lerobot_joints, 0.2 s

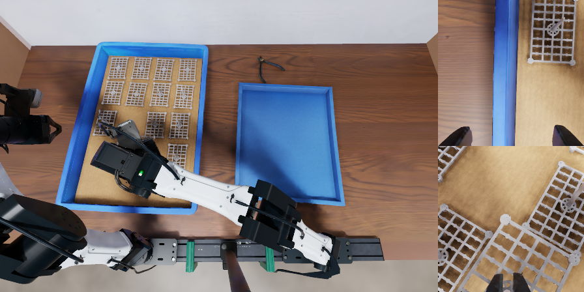R joints 69 132 115 -36 27 33, 287 262 149, 63 33 -70, 45 -89 -1, 3. L joints 45 99 92 -67 19 42, 308 474 225, 43 -2 -90, -2 -100 2, 43. Camera 55 28 794, 34 0 -94, 0 -100 0
{"right_j1.pos": 69.0, "right_j2.pos": 132.4, "right_j3.pos": 115.5, "right_j4.pos": -36.1, "right_j5.pos": 27.5, "right_j6.pos": 32.8, "right_grip.pos": 3, "left_j1.pos": 45.3, "left_j2.pos": 98.7, "left_j3.pos": 92.3, "left_j4.pos": -66.7, "left_j5.pos": 18.5, "left_j6.pos": 41.9, "left_grip.pos": 47}

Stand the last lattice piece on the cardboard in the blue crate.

{"right_j1.pos": 69.2, "right_j2.pos": 131.9, "right_j3.pos": 108.0, "right_j4.pos": -31.0, "right_j5.pos": 27.0, "right_j6.pos": 32.8, "right_grip.pos": 0, "left_j1.pos": 45.3, "left_j2.pos": 98.7, "left_j3.pos": 92.3, "left_j4.pos": -66.7, "left_j5.pos": 18.5, "left_j6.pos": 41.9, "left_grip.pos": 48}
